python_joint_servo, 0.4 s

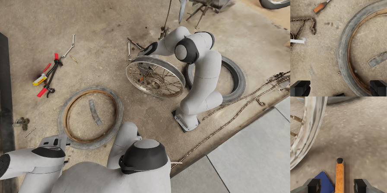R joints -11 33 21 -122 32 138 -72, 510 -106 61, -23 51 -83, 97 17 -16, 41. L joints 46 -40 23 -159 16 119 32, 117 567 300, -1 -3 -100, 93 -36 0, 78. Camera -20 132 961, 33 -16 -93, -47 -88 -1
right.servo_j([-0.196, 0.577, 0.366, -2.125, 0.563, 2.407, -1.254])
right.gripper.move(0.041)
left.servo_j([0.799, -0.691, 0.400, -2.769, 0.284, 2.077, 0.554])
left.gripper.move(0.078)

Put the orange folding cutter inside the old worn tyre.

right.servo_j([-0.204, 0.583, 0.376, -2.134, 0.578, 2.422, -1.278])
right.gripper.move(0.043)
left.servo_j([0.799, -0.709, 0.406, -2.772, 0.298, 2.057, 0.542])
